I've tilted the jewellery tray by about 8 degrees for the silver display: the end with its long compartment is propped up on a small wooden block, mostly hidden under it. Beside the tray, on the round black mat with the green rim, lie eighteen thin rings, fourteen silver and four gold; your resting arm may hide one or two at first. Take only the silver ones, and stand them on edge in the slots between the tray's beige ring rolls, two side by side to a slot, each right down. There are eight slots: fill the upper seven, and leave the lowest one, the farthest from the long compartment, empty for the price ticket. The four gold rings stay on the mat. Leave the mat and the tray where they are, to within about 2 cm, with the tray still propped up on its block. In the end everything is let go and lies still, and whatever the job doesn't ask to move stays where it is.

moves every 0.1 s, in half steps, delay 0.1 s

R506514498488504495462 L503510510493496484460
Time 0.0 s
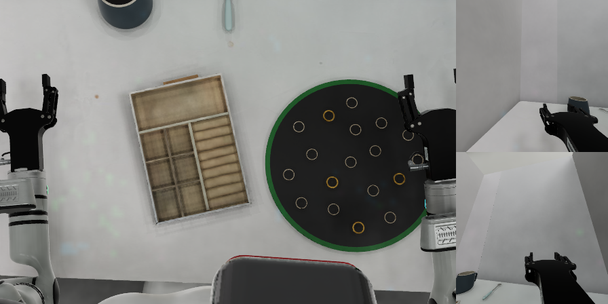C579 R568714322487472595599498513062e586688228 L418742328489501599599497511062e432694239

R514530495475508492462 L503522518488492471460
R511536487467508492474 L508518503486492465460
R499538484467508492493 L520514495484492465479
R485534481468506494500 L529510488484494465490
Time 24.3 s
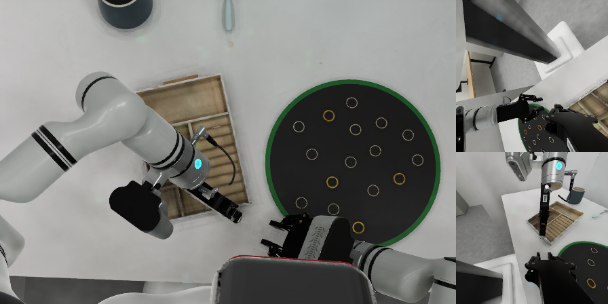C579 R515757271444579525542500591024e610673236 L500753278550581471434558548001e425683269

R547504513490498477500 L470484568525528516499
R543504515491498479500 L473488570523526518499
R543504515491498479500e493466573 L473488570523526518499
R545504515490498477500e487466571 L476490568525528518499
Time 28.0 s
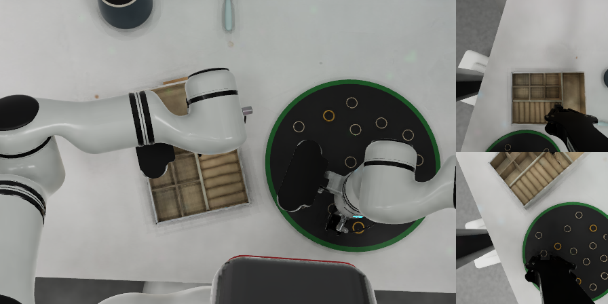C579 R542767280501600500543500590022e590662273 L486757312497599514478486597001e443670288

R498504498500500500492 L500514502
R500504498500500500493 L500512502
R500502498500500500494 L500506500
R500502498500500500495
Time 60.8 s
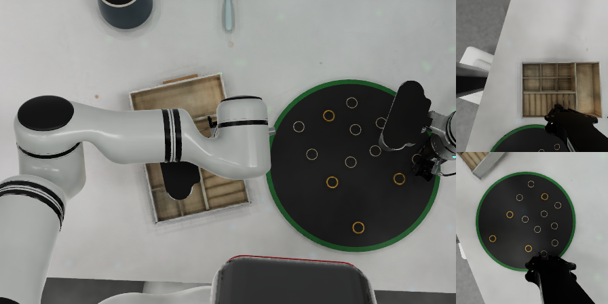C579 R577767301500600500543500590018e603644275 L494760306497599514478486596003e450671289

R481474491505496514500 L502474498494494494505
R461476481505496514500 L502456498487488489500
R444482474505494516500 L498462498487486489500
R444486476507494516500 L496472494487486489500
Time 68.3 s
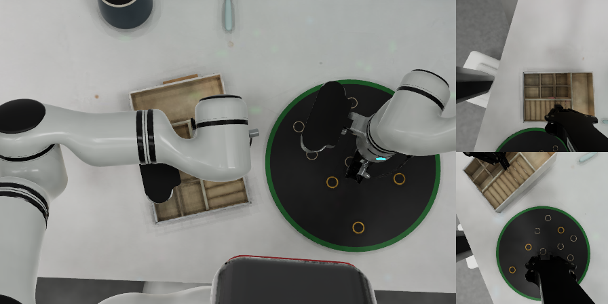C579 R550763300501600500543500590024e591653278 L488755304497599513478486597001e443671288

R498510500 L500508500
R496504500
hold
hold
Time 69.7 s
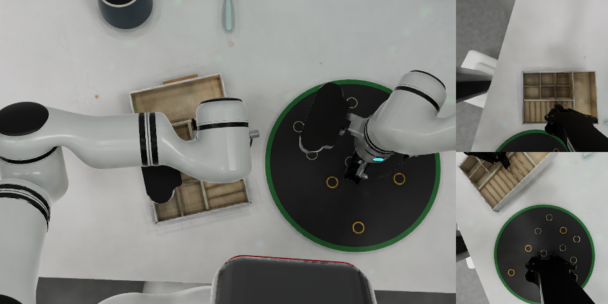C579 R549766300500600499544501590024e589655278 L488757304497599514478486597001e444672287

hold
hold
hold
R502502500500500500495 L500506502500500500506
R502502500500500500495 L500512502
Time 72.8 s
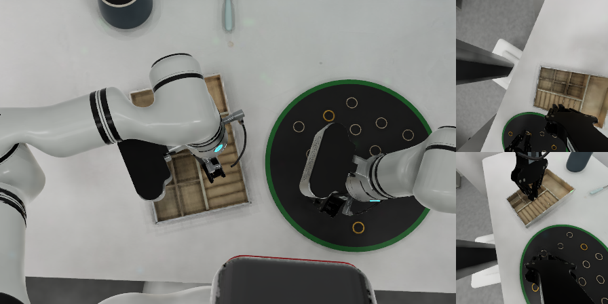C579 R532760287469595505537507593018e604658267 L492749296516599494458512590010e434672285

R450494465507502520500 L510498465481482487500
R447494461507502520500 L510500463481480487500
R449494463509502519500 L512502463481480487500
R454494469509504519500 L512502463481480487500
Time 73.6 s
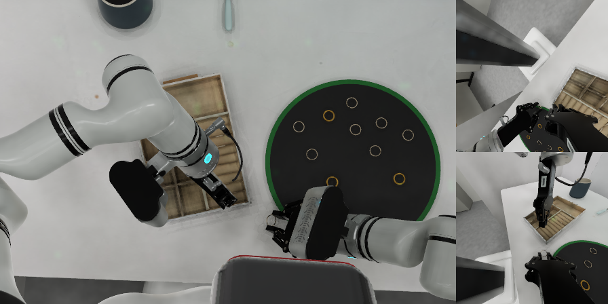C579 R514758275445581519539504592018e609671244 L498749282539589477442543569010e426679275

R481496489511506517500 L516508465481478489500e495528458
R485496493511506515500 L516510465481480489500
R490498495511504511500 L516508471479478489500
R487498493507504508500 L515508477481478489500
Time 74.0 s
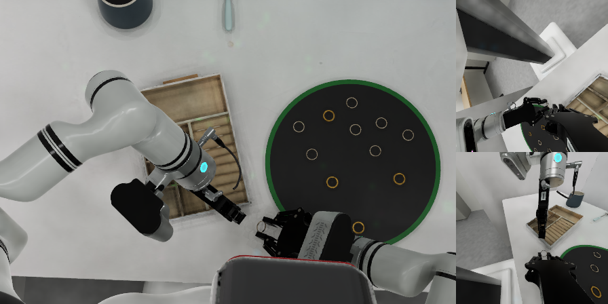C579 R511757273437573528542501591018e609675231 L502750276550582472437556553010e425683268

R488496495504502506500 L511510481481480489500
R486494497 L509510487483482491500
R488496497 L509510491485482493500
R494496498 L506506494492490495500
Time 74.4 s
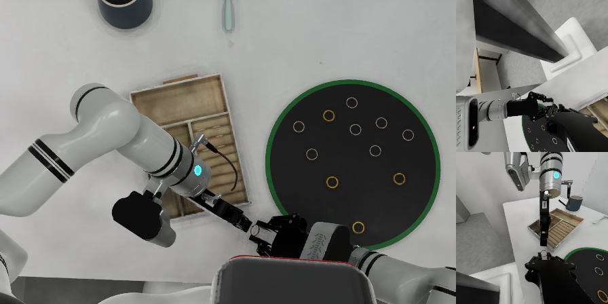C579 R508757271435570531543500590018e608677226 L504752273559575470435566537010e424686262

R498496502 L504506494496494496500
L508506495496494498500
L506506494
L506508494
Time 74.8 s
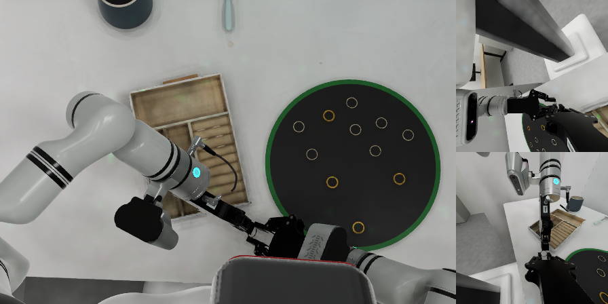C579 R507756271435570531543500590018e607677226 L505753272562572470435569532010e425687260

L506510494
L504508496
L500504498
L498502500
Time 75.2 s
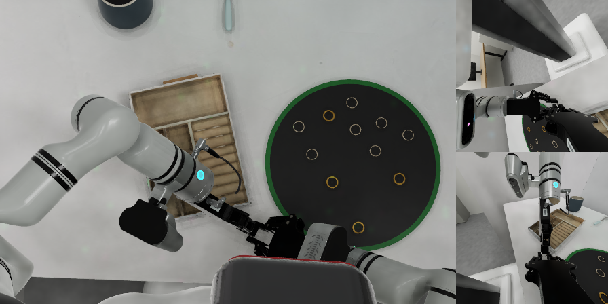C579 R507756271435570531543500590018e607677226 L507754272563572470435569532010e425688260

L498502498
hold
L498502498500500500490
L500502498500500500490
hold
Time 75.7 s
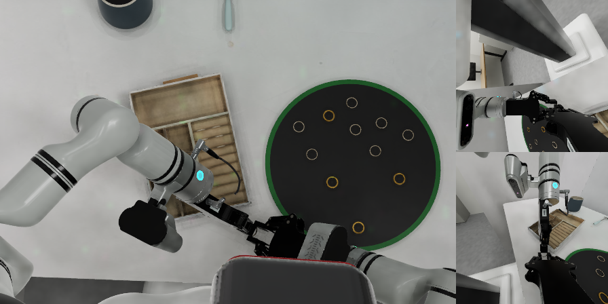C579 R507756271435570531543500590018e607677226 L506755271562572470435569531002e425688259

hold
hold
hold
R500500500500500500514
R500498500500500500506 L500500500
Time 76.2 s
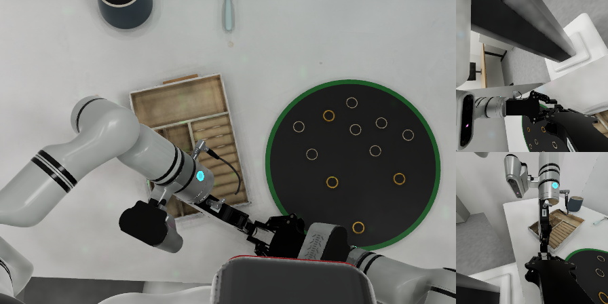C579 R507756271435570531543500590020e607677226 L507755271562572470435569532001e425688260

R522500505499500492500 L490494507506508506499
R547502509497500484500 L481490513513516511499
R557504518495502480500 L480490523517520513499
R556504526495502480500 L482492525519520513499
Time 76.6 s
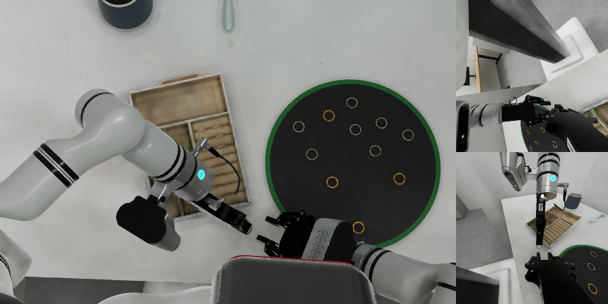C579 R513756273440574530543498590024e609675228 L504754273556577470434564540001e425686263

R554504530497500482500 L484490527519520513499
R554504530497500482500 L486490529517520513499
R554504532495502480500e514468561 L488492531517520513499
R550502535495502482500e511466567 L490492531519520513499
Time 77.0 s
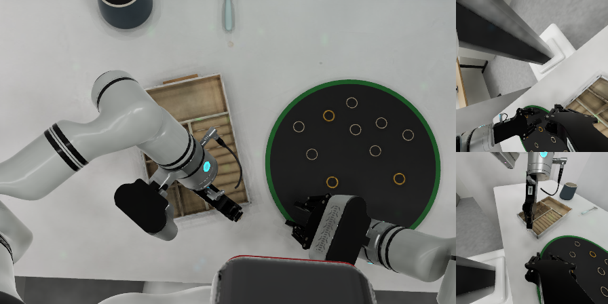C579 R525757279451583528544495590024e613670237 L501753278545585473435552556001e427683270

R551504537495498482500 L490492531519520513499
R554506534493500480500 L492492533519520515499
R555506536493502480500 L492492533517520515499
R551506537493502482500 L496492532517520513499
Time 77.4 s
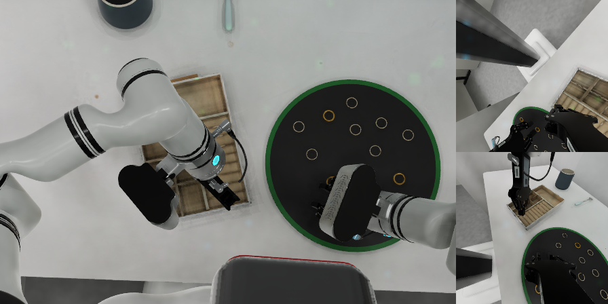C579 R535758286462589524543494590024e614663250 L498752283532592479439537570001e431679277

R551506537493502482500 L496494530519520513499
R553506537493502482500 L496496530519520513499
R553508537491502485500 L498496532517520513499
R551508537489502485500 L498496532517520513499
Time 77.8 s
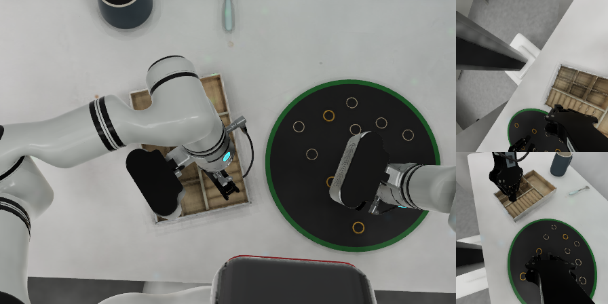C579 R545759294474594520543493590024e612656260 L496751289521597487447522582001e436676282

R544506533489502485500 L498496532517522513499
R536506528489502483500 L498498530517522513499
R530508522489502483500 L500500532517520513499
R519506517489500485500 L500502530517520513499
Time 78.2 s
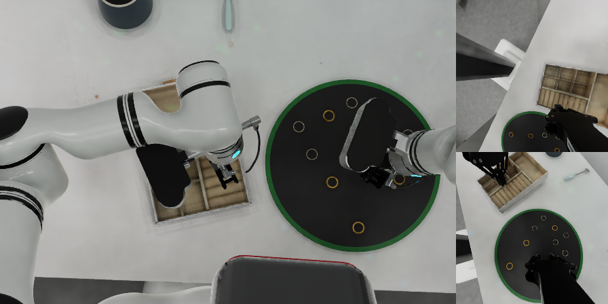C579 R554760301486598513543495590024e607651269 L495751296510599496458507590001e442673286

R517508509487500487500 L502506526519520513499
R515508507487502487500 L501508520517520513499
R510506505487502487500 L503508514515516511499
R506506506489500489500 L503508512513514509499
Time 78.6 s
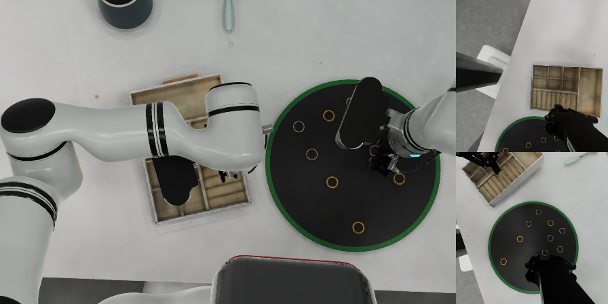C579 R559762303496600504544498590024e600650274 L495753300500600508471493595001e447671288

R500504502494500494500 L504504504506508504499
R500506500 L504506502504506502499
R502510500496500498500 L504510502504506502499
R502508500 L504508500
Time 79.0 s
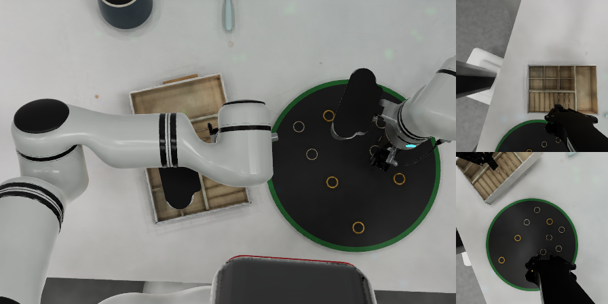C579 R560763305500600501543499590024e596650277 L495755301497599513477487596001e450672288

R498508498 L502508500
R498512496 L502510502e505490508
R498510496 L502508500e505488510
R500506494 L502500504
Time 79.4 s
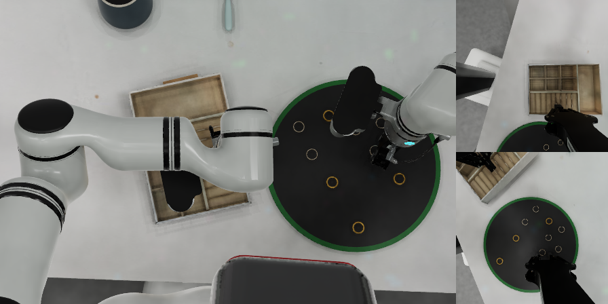C579 R560764305501600500543500590024e595652277 L495757301497599513478486597001e450671288

R500504496
R500504496
R500504496
R500502496
R500502496
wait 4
R500502500
R500504500 L500502502
R502504500 L500504502
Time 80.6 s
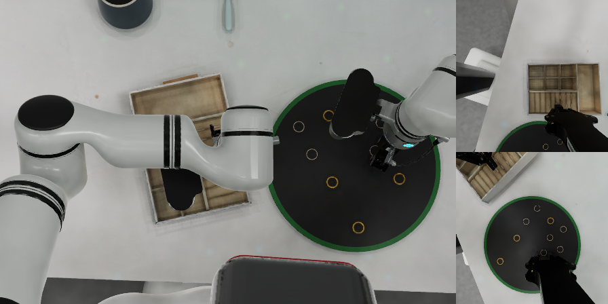C579 R560765304501600499543500590024e594652277 L495757302497599514478486597001e450671289

R502504500 L500504500
R500506502 L500504500
R500506502 L500506500
R500506500 L500506500e504492506
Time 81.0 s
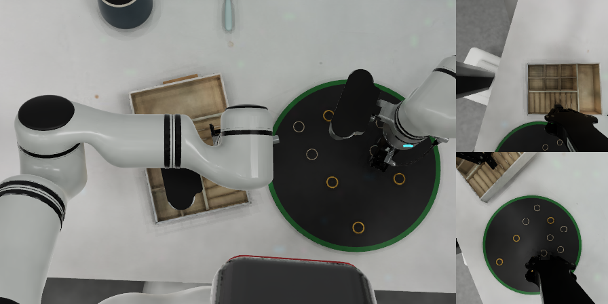C579 R560766305501600499544500590024e594653277 L495757302497599514478486596001e450670289

R502506500 L500506500e504490506
L500504500
L500504500
L500504498
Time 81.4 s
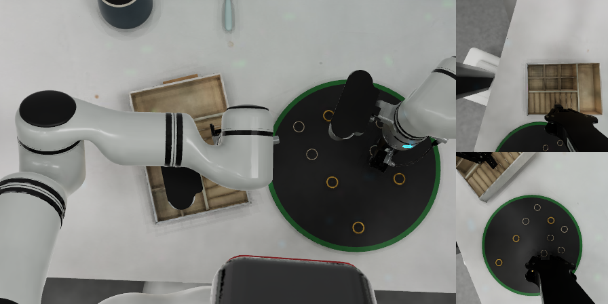C579 R560767304501600499543500590023e594653277 L495758302497599514478486597001e451669289

L498504500
hold
hold
R500502500500500500495 L500506500500500502506
R500502500500500500495 L500512500
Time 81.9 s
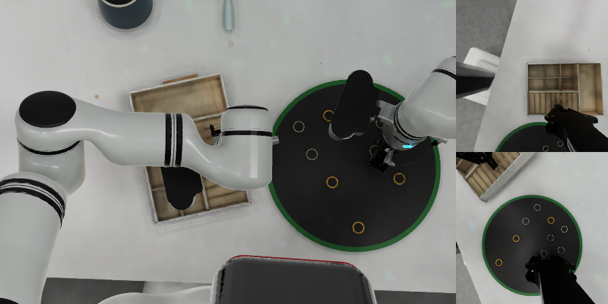C579 R560767305501600499543500590023e594653277 L495758302497599513478486596001e451670289

R500502500500500500492 L502512502
R500502498500500500492 L502512502
R500502498500500500494 L500508500
R500502498500500500495
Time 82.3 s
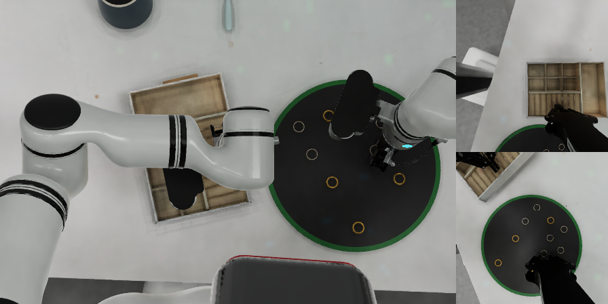C579 R560767305501600500543500590018e594653277 L495761302496599514478486596001e451670289

R500502498500500500495
R500502498500500500506
R500490498502498506500 L500496498500500500514
R500478498503496512500 L500492498500500500509
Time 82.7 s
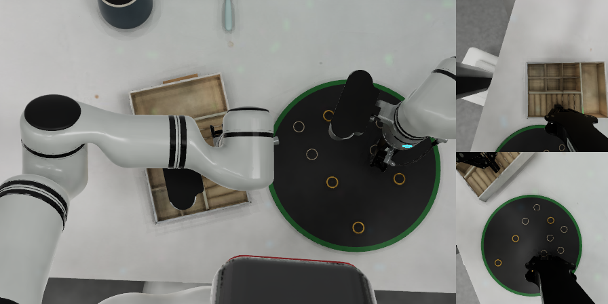C579 R559767304500600500543500590018e595653276 L495761302496599514478486597003e451670289

R483472491505494514500 L502474496495494492505
R463472480507496516500 L502456494489488489500
R448478467507494520500 L496462494485484487500
R452484469507494518500 L495472492485484487500
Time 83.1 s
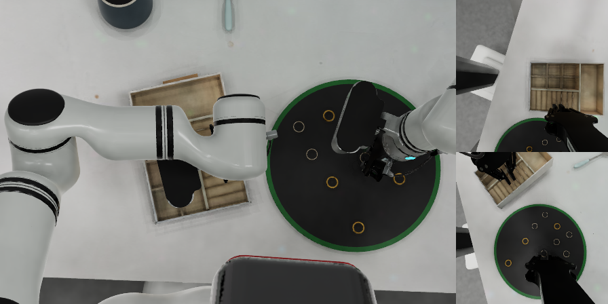C579 R553762300489599503539502592018e601651273 L496755301502600508472493596011e447669290

R450490467505494518500 L497480484483482487500
R448492465505494518500 L501484478483484485500
R448494465507498518500 L500488474483484485500
R448492465507498518500 L500490472485484487500
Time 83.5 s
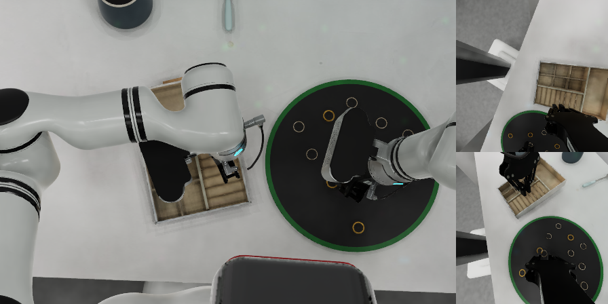C579 R542760292476597506535503593018e606654269 L496751297512599497461507592011e440669289

R445494464507496520500 L502494472485484487500
R443494464505498520500 L504494470483482487500
R443496462505500518500 L502496472481482487500
R441494464507502518500 L504496470481482487500
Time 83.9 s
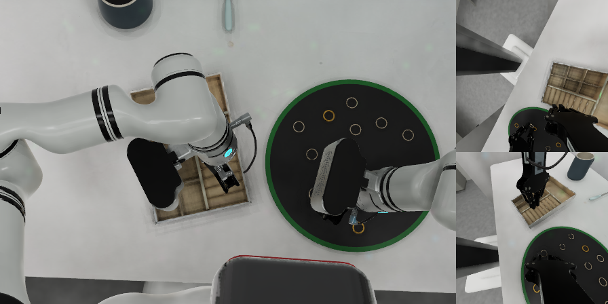C579 R531759285463592510534504594018e608659262 L497749291523597488453521585011e434671286

R441494464507502518500 L502498472483482487500
R444492468509502517500 L504498470483482487500
R450494473509504519500 L504500472483482489500
R456494477507506520500 L506502472483482489500
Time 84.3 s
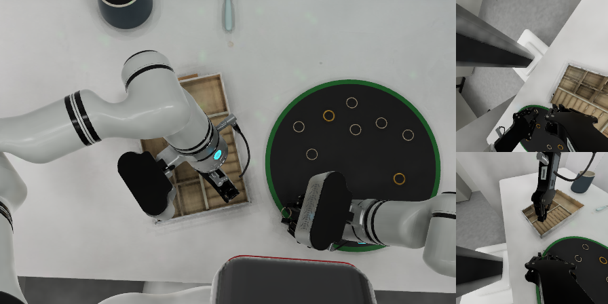C579 R520758278452586515535503594018e609667251 L499749286533592480445536575011e428674282

R469496482507506518500 L508502471483482489500
R471494486509506517500 L506502472481482489500
R479498489509508515500 L508504471481482489500
R481498489509508515500 L508504471483480489500
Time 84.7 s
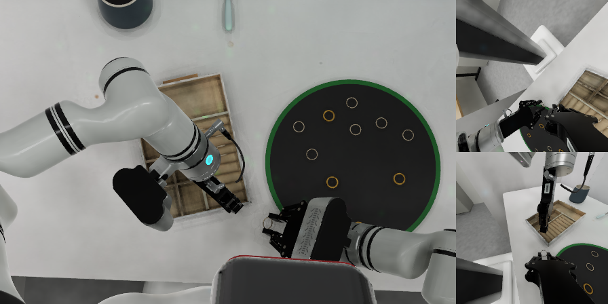C579 R513757274442578522538502592018e609673239 L500750280543586474440549563011e424677276

R485498493509506513500 L512506471483480489500
R488498495509506511500 L512506473483480489500
R490498497507504508500 L513508479483480489500
R490498495502504506500 L513508481481480489500e499524462
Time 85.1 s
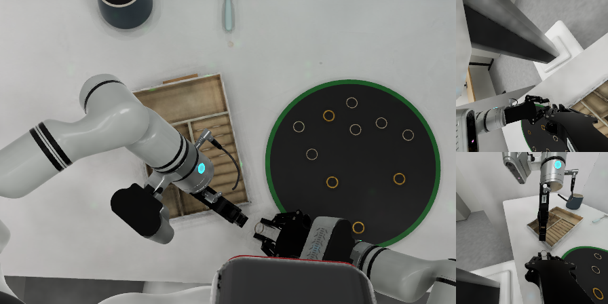C579 R510757272436571529542500591018e608676228 L502751275553580471436560548011e422681269

R488496497 L511508487483482491500e504520468
R488496497 L511508487485486493500
R494496500 L508502493494492496500
R498498504 L508502495496496496500
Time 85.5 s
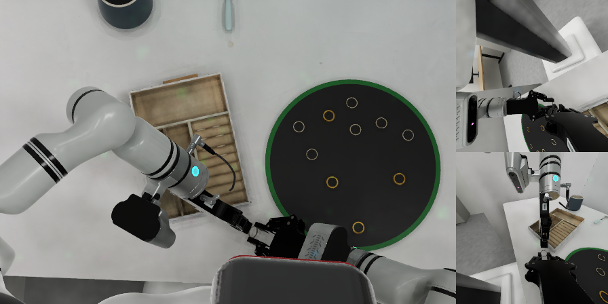C579 R507756271435570531544501590018e607677225 L504753273560574470435568534011e422684264

R502500504 L510506495496496496500
R502500504 L506506498
R502500504 L508504497
R502500504 L510506495
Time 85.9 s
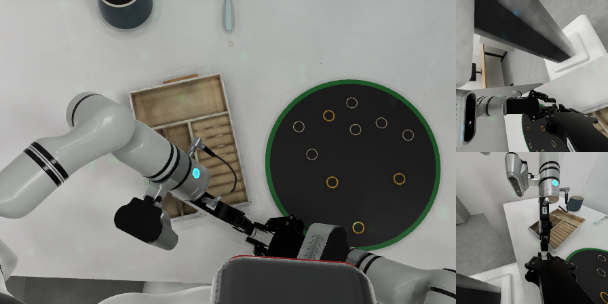C579 R507756271435570531544501590018e607677225 L505754272562572470435569532011e422685262

L508504497
hold
hold
hold
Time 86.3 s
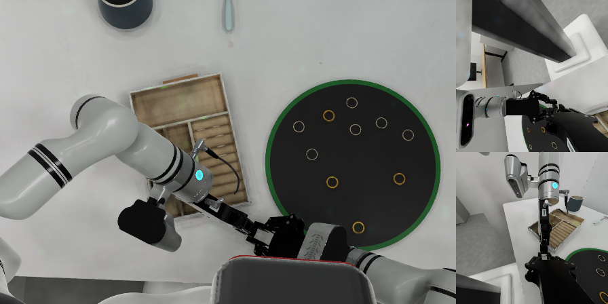C579 R507756271435570531544501590018e607677225 L506755271562572470435569531011e423685262

hold
L502500500500500500489
L502502500500500500489
hold
hold
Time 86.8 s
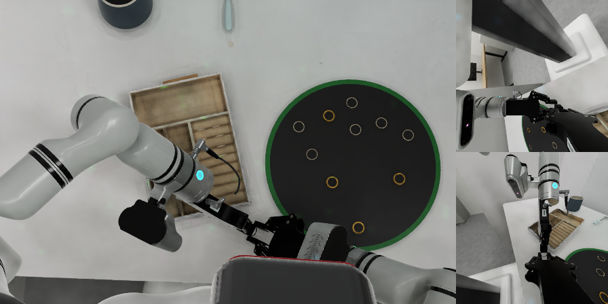C579 R507756271435570531544501590018e607677225 L506755271563572470435570531001e423686262

hold
hold
R500498500502500500514 L500500500
R500498500502500500506 L500498500
R522498503498500494500 L490494505506506506499
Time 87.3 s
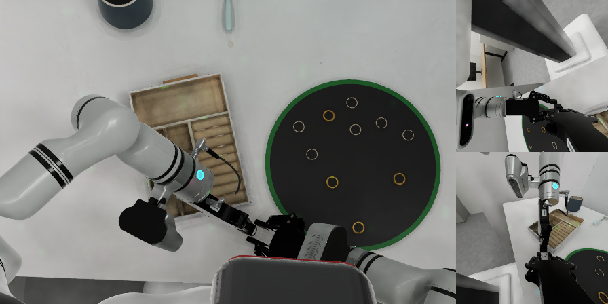C579 R508756271435570531543500590024e607677225 L507755271563572470435569531001e423685263

R545500509497502488500 L483492511513514509499
R560504522497502484500 L479492515515516511499
R560504524497502482500 L479494517515516513499
R560502532497502482500 L481494519515518513499
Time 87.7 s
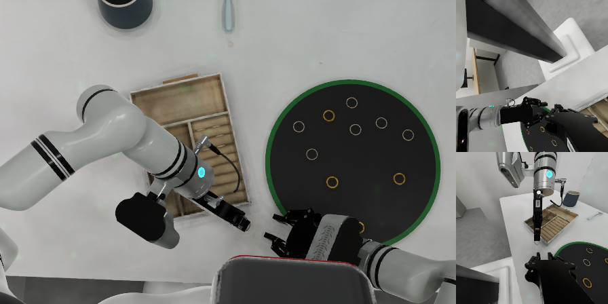C579 R516756274442576530544498590024e611674228 L503754274555578471434562542001e423683266

R556502530497502484500 L483492521515518511499
R556502534497502484500 L485492519515516511499
R556504532495502484500e518466555 L483494519515516511499
R557504536495502484500e516462559 L485494521515518511499
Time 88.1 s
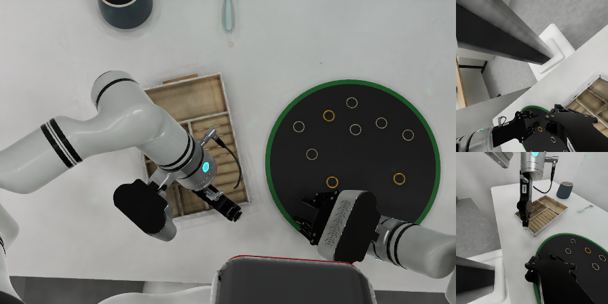C579 R528757280451583529546496589024e614669236 L500753277545585473435552556001e424680272

R559504536497502482500 L485494523515516513499
R559504536495502484500 L487492523515516511499
R557504536495502484500e506456556 L485494523515518511499
R559504538495502484500 L485496523515518513499
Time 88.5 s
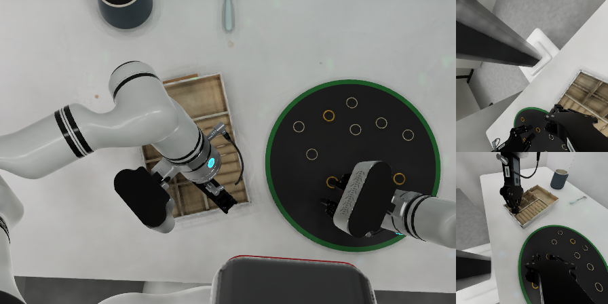C579 R539758288461588526546494588024e616661247 L497752282535591478439540568001e427677278

R555504536493500484500 L487494523515516511499
R557504538493500484500 L490494525515516511499
R555504538493500486500 L488496525515516511499
R557506538493502486500 L490496525515516511499
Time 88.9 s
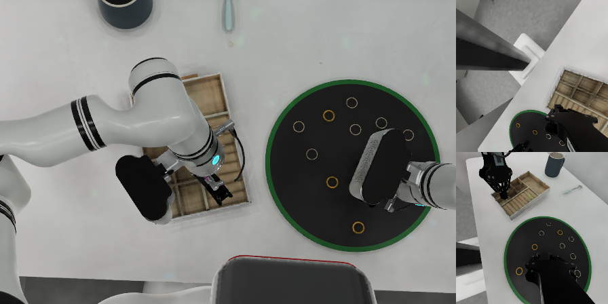C579 R550759295471593522546494589024e616652258 L494751287524596484445527579001e430674283

R555506540493502486500 L489496523515516511499
R553506537491500487500 L491496523515518511499
R553506539491502487500 L493498522515518511499
R544506533491502487500 L493500522515516511499e525498508
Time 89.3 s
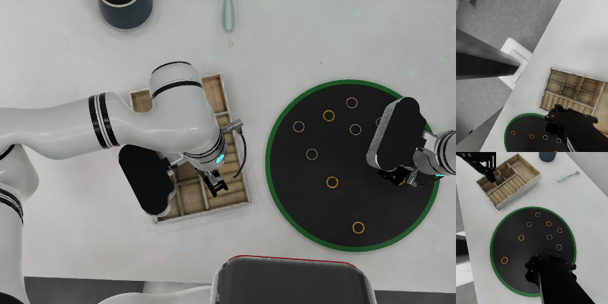C579 R561760303480597516545494589024e612646266 L492751292515599492453514587001e434671286

R538506526489500487500 L491500523515516511499e524500506
R525506516489500489500 L493502520513518511499
R523506515489502489500 L493504522515518511499
R515508509489498487500 L493506520515516511499
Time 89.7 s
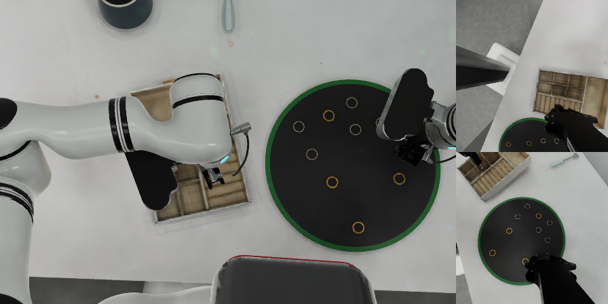C579 R569761308490599509545496589024e607644272 L490751297506600501464501593001e438670288

R513508509489498487500 L495508516513516511499
R508508505489498491500 L499510510513514511499
R508506505489500493500 L500510506511512509499
R506508504494498494500 L502510502506510506499
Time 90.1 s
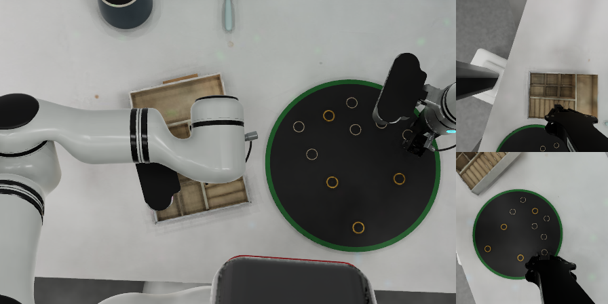C579 R573762311498600502544499590024e601645276 L489753300498599511474489596001e442670289

R504510502496498496500 L500512502504506504499
R502508498 L502508500
R498510498 L504508498
R498512498 L502512498
